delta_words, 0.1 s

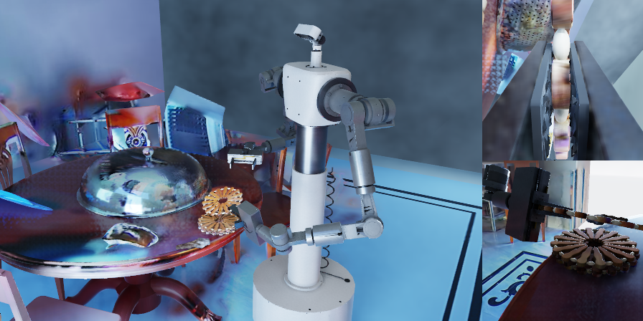R 4 723 1909, -13 0 -99, -99 -1 13, 93. L -32 797 1613, -58 -7 81, -23 -94 -25, 6. Camera 882, 0 34 94, 100 0 0

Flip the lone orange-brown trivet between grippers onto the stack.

R tipaway 0 open 1 L right 5 down 14 near 21 tipnear 5 ccw 5 tipleft 5 close 6
